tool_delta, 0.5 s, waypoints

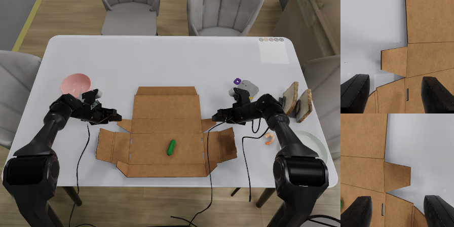R 207 808 430, -47 85 25, 88 46 7, 50. L -221 811 430, 46 85 24, 88 -46 -7, 49. Camera 896, 1 87 49, 100 -1 0

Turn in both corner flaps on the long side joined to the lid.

R510499554500501500501 L507499553500501500501
